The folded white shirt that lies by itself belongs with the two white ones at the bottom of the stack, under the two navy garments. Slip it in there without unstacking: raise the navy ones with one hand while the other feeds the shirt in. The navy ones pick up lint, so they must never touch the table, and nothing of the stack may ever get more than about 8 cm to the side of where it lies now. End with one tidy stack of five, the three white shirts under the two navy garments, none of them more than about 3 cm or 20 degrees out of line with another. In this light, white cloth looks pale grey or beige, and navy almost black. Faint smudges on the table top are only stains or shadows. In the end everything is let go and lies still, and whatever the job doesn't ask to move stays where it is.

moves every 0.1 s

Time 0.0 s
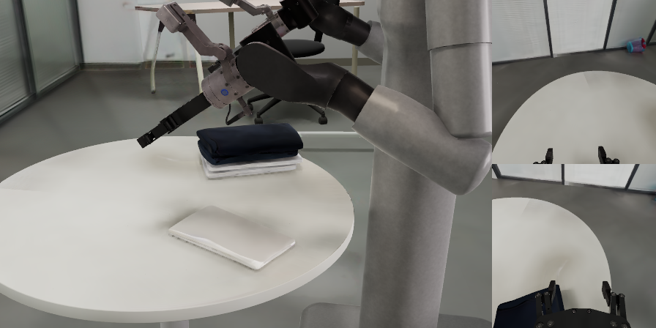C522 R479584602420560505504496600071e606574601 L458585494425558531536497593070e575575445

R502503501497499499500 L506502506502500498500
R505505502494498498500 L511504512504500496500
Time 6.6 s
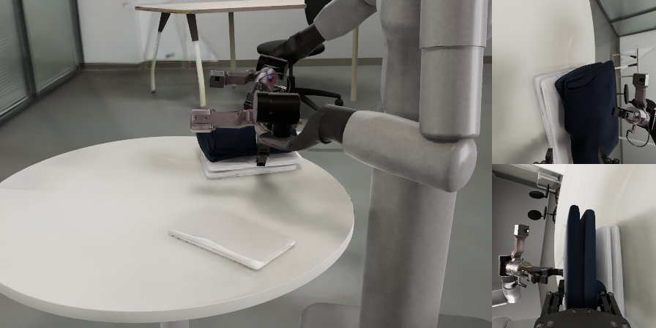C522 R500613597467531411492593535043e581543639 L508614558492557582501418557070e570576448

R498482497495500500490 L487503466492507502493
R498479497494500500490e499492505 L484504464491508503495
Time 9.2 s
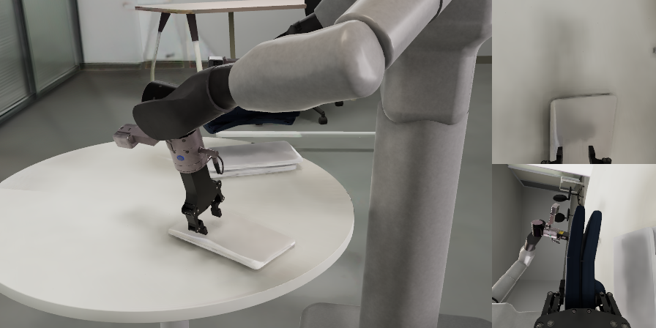C522 R500595596468515406495598517041e582538642 L483626488517594530554465577040e527535420

L498504484496504501500
L499504488497503501500
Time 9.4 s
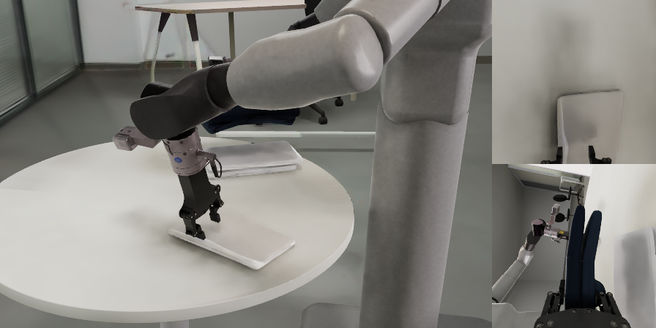C522 R500595596468515406495598517041e582538642 L482627485517595528556468576040e526534420

L500503491497502501500e493487499
L501503493497502500500e492485500
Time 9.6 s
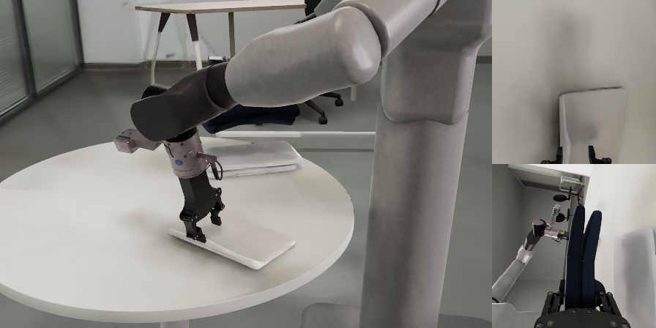C522 R500595596468515406495598517041e582538642 L483627484517595526557469576040e525532420

Re498495502 L500502491497503501500
Re498495502 L500503493498503501500
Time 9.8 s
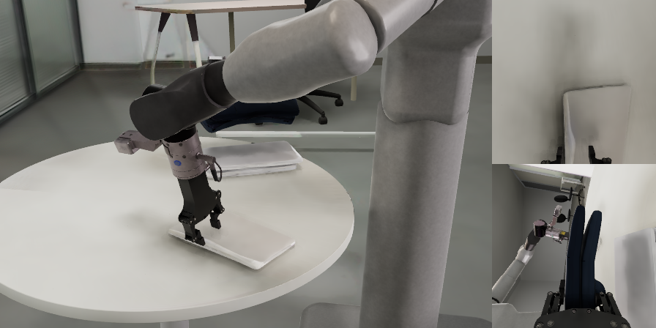C522 R499595596468514406495598517041e581537642 L482628482517596524559471576040e524530420

R501502500 L502503494498502501500
L502503495498502500500e494489501
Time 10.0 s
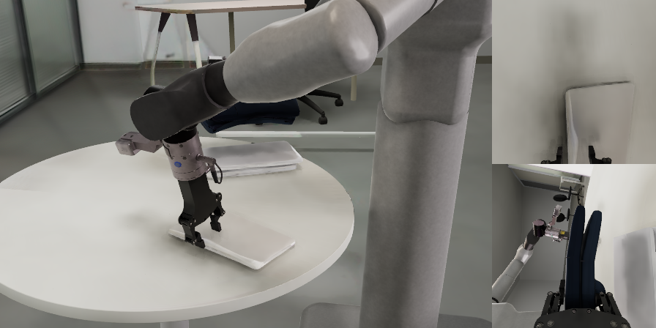C522 R500595596468515406495598517041e581537642 L483629481517596523559472575040e524529420

L502502497e494489502
L499500498
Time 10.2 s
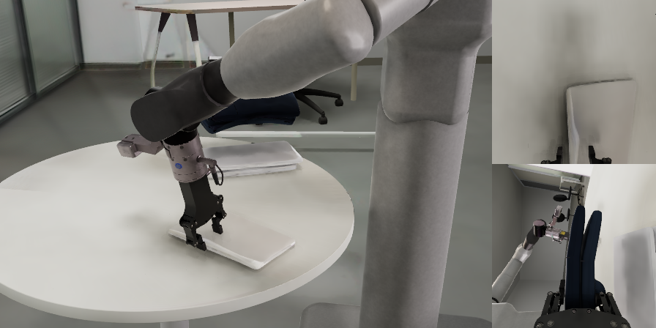C522 R500595596468515406495598517041e581537642 L483629480517596522560472575040e523527420

hold
hold
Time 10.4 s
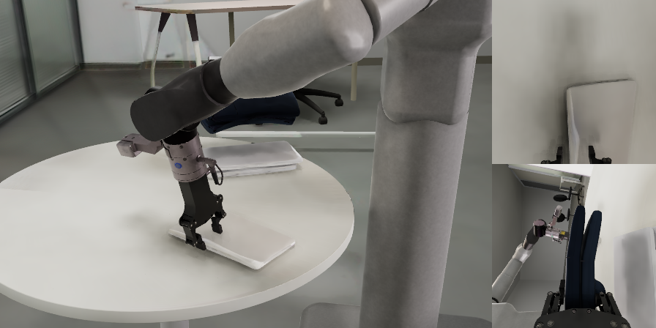C522 R500595596468515406495598517041e581537642 L483629480517596522560472575040e522527420

hold
L500503500
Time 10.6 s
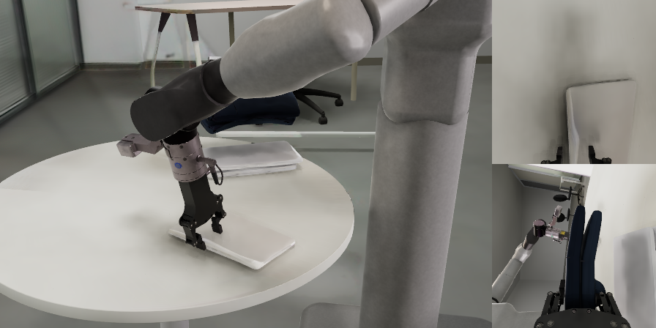C522 R500595596468515406495598517041e581537642 L483629480517596522560472575040e522527420

L500506500
L501507500
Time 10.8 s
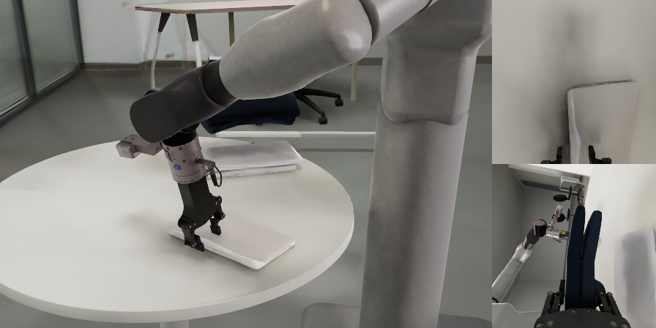C522 R500595596468515406495598517041e581537642 L482630480517596522560473575040e522527420

L502507500
L502508499e493493504
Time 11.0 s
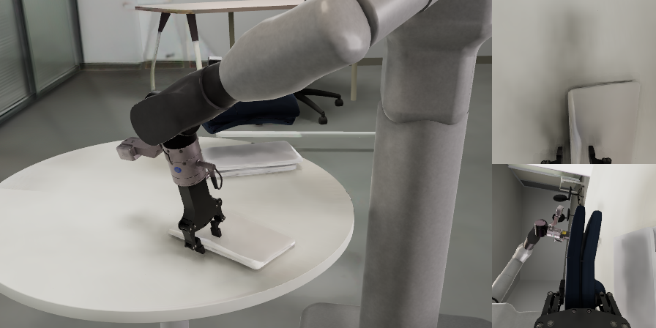C522 R500595596468515406495598517041e581537642 L483631480517596522560472575040e522527421

L502507499e492491504
L500505498
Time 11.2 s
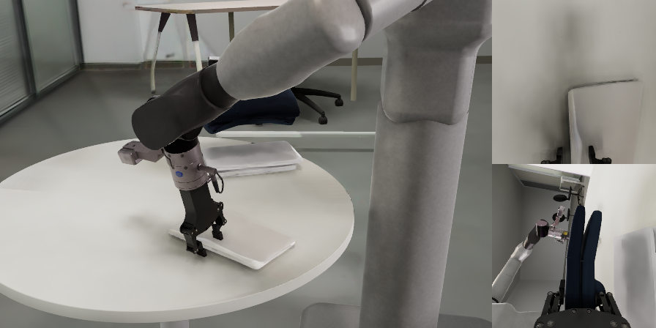C522 R500595596468515406495598517041e581537642 L483632480517596522560472575040e520526422

L499505500
L500500500
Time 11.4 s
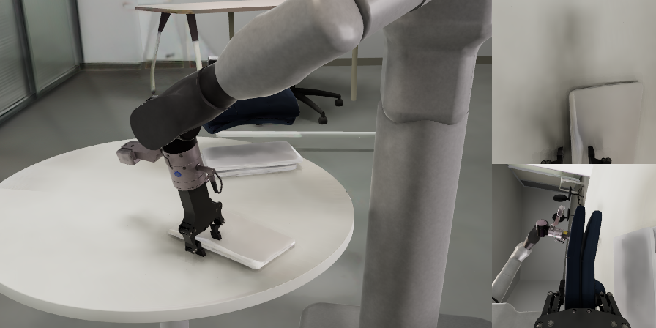C522 R500595596468515406495598517041e581537642 L483633480517596522560472575039e520526422

L500500500
hold
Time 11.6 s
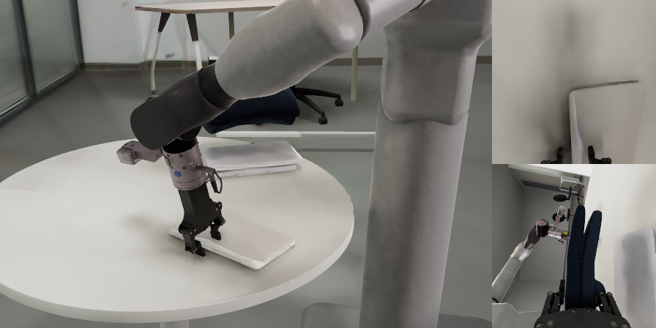C522 R500595596468515406495598517041e581537642 L482633480517596522560472575039e520526422

hold
L501499500500500500469
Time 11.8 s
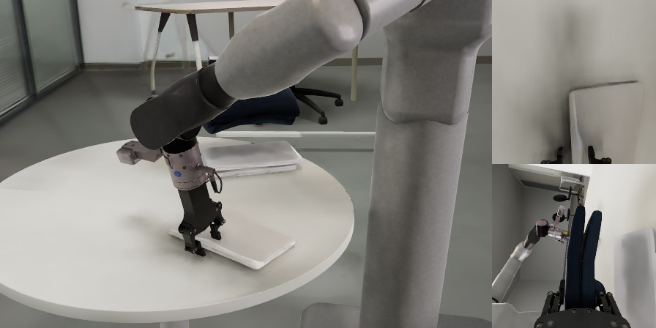C522 R500595596468515406495598517041e581537642 L483633480517596522560472575034e520526422

L501497500500500500469
L500497499500500500471
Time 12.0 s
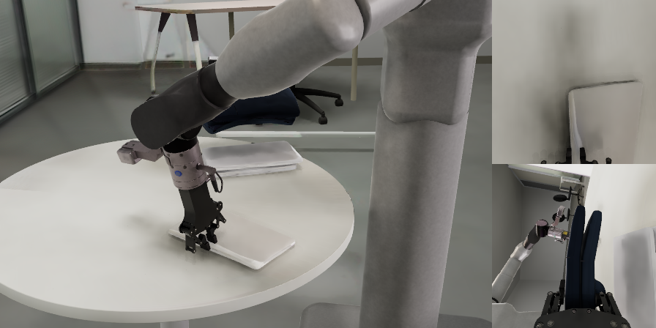C522 R500595596468515406495598517041e581537642 L483632480517596522560472575011e520525422

L500498500500500500487
L500499500500500500491
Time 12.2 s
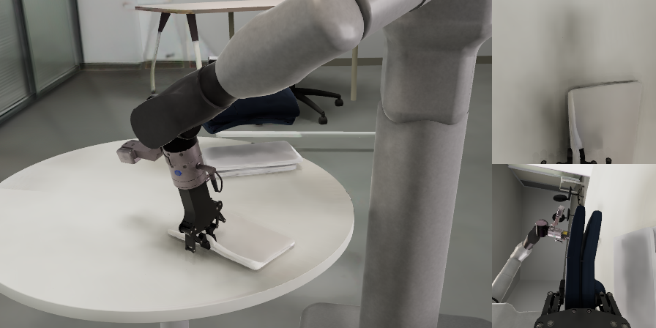C522 R500595596468515406495598517041e581537642 L483632480517596522560472575009e520525422

L500499500500500500491
L500499500500500500491
L501491502507495499491
